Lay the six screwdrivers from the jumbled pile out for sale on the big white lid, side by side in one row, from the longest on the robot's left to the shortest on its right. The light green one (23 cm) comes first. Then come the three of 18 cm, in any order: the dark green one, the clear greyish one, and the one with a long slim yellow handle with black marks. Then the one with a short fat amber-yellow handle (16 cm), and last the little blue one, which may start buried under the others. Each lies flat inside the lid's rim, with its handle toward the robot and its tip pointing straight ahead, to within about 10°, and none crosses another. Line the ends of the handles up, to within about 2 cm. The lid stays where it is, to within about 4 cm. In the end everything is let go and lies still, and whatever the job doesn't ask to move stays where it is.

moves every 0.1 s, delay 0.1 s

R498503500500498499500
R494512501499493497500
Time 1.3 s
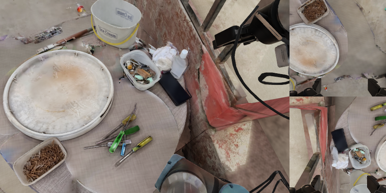C559 R567590347487588546404500472088 L395591301488588546403500474087

R486527501497485495500
R477544501496475491500
R466562500494465488500
R455579495493455485500
R445593489492446482500
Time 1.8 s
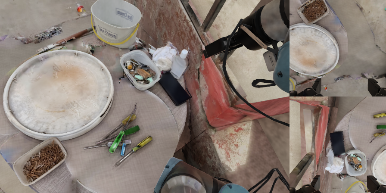C559 R561601347484591539413506450088 L395591301488588546403500474087

R438605479492439480500
R433612468492433479500
R447588472493448484500
R447590462493445484500
R448591453493442484500
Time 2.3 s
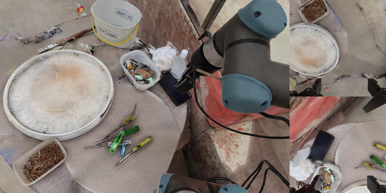C559 R543631340484596521460513410088 L395591301488588546403500474087

R448597442493437483500
R450599432493433483500
R464576444495448487500
R470571442495450488500
R477564442495453489500
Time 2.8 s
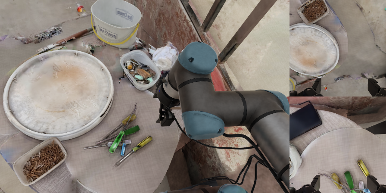C559 R529658323491599507521509403088 L395591301488588546403500474087

R481559443495455489500
R486551448496460490500
R491539459497470493500
R495525473498480495500
R498515484499488497500
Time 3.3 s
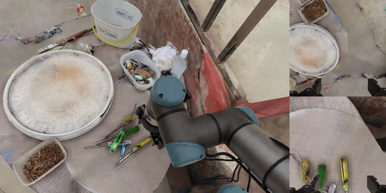C559 R525673308500600501558501419088 L395591301488588546403500474087

R499508492499494499500
R500504496500497499500
R500502498
hold
hold
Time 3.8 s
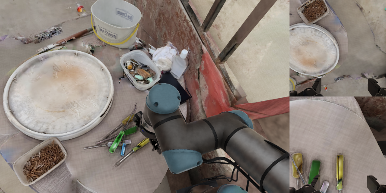C559 R525675306501600500563500422088 L395591301488588546403500474087

hold
hold
hold
R499505501500500500460
R499511502500500500460
R498517503500500501460
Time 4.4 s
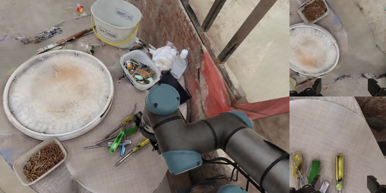C559 R524676306501600501563500422088 L395591301488588546403500474087

R498521504
R498521504500500501461
R498522503500500500474
R499523502500500500488
R499522501500500500488
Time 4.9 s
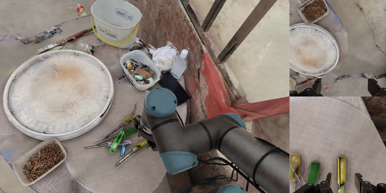C559 R524682307501600501563500422037 L395591301488588546403500474087

R500521500
R500520500
R500517500
R500515500
R500511500
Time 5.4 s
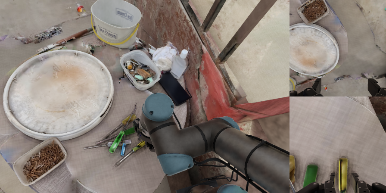C559 R524688307501600501563500422035 L395591301488588546403500474087

R500508500
R500505500500500500465
R500503500500500500465
R500502500500500500465
hold
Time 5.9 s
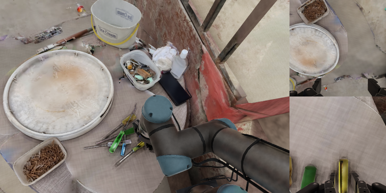C559 R524690307501600501563500422022 L395591301488588546403500474087

R500500500500500500478
R501498499499501500483
R501498499499501500483
R501498499499501500483
R500499500
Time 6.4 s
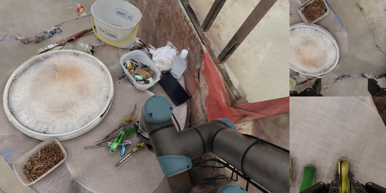C559 R524690306501600500563500422018 L395591301488588546403500474087

hold
R499499501
R499499501
R500494501
R500489501
R500477501
